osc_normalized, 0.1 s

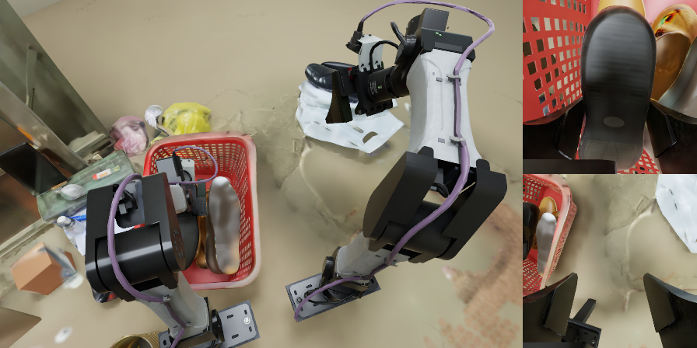R 321 -282 416, 60 28 -75, 18 -96 -22, 86. L 339 151 139, 47 3 -88, -22 -96 -15, 74. Camera -18 35 895, 46 -16 -88, -33 -95 0

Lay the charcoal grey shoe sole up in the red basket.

[0.000, 0.000, 0.000, 0.000, 0.000, 0.000, -0.99, -0.007, 0.004, -0.025, 0.000, 0.002, 0.004, 0.23]
